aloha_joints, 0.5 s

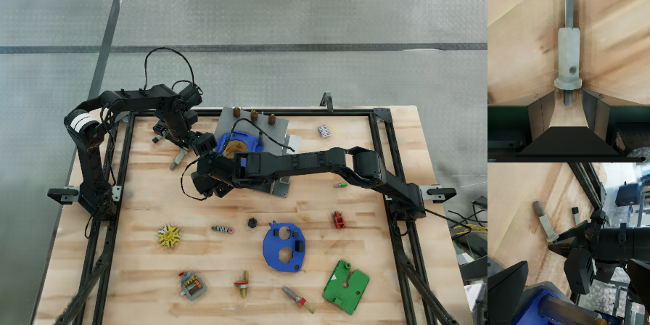R joints -2 135 114 -22 30 -55, 116 151 151, 53 62 -57, 51 30 81, 79. L joints 50 112 69 -50 9 -10, 228 227 17, -15 -11 -98, 48 86 -17, 27. Camera -310 19 1023, 43 1 -90, 0 -100 -1
[0.873, 1.963, 1.205, -0.878, 0.163, -0.180, 0.33, -0.036, 2.350, 1.991, -0.375, 0.529, -0.958, 0.99]

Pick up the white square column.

[0.870, 1.972, 1.207, -0.876, 0.157, -0.184, 0.00, -0.039, 2.349, 1.992, -0.371, 0.530, -0.966, 0.99]
